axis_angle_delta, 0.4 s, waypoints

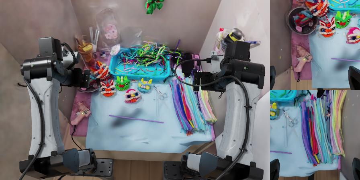R 277 -263 313, 47 2 -88, 0 -100 -2, 98. L 277 260 320, 49 0 -87, -1 -100 -1, 98. Camera -106 1 860, 54 3 -84, 4 -100 -1

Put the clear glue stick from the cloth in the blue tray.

right position: 0.9 1.9 -2.8; rotation: 0.01 1.00 0.01 3.4; gripper: 8.3
